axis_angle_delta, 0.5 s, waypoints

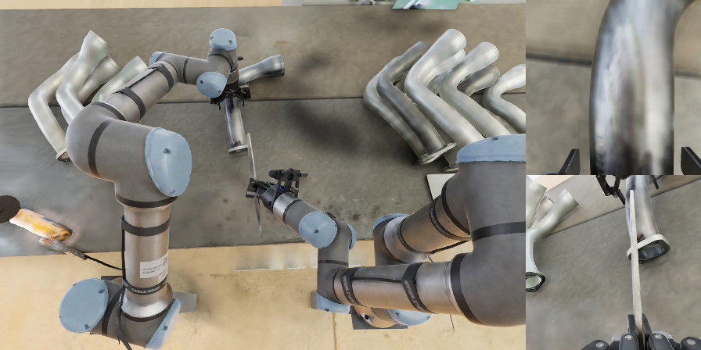R 336 -11 157, 64 49 -60, 22 -86 -47, 6. L 694 75 61, 0 0 -100, 17 -99 0, 87. Camera 1 -22 970, 40 -2 -91, -2 -100 2

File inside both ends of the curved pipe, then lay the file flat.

right position: -0.1 0.1 0.1; rotation: -0.30 -0.29 0.91 0.3; gripper: 0.0
left position: 0.0 0.2 -0.5; rotation: -0.85 -0.17 0.50 0.8
